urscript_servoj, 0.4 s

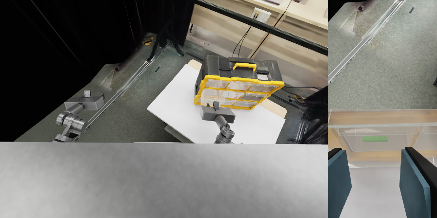R joints 100 -86 35 74 -37 -58 -102, 437 -278 155, 74 -8 -67, -11 -99 0, 34. L joints -79 -91 107 -100 21 45 -25, 482 393 179, 74 0 -67, 2 -100 2, 82. Torso joints 13. Base. Camera 75 -1 890, 42 0 -91, 1 -100 0
servoj([1.7478, -1.5016, 0.6091, 1.2907, -0.6494, -1.0111, -1.7744]) # right
rq_move(150) # right
servoj([-1.3852, -1.5942, 1.8601, -1.7424, 0.3712, 0.7787, -0.4387]) # left
rq_move(0) # left
set_torso([0.013])
set_base([0.000, 0.000, 0.0000])

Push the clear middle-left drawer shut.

servoj([1.8838, -1.5432, 0.6549, 1.1288, -0.5646, -0.9275, -1.8190]) # right
set_base([0.000, 0.000, 0.0001])
